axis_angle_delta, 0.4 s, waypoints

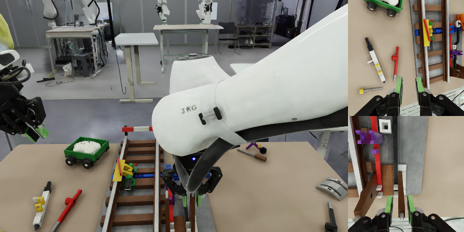R 360 -69 110, 1 -1 -100, 6 -100 1, 23. L 451 314 239, 20 -39 -90, 0 -92 40, 22. Camera -108 -34 557, 90 1 -43, 1 -100 -1

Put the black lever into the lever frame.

right position: 0.0 0.0 3.5; rotation: -0.46 0.79 0.41 0.1; gripper: 2.3
left position: 0.0 0.0 0.0; gripper: 2.2
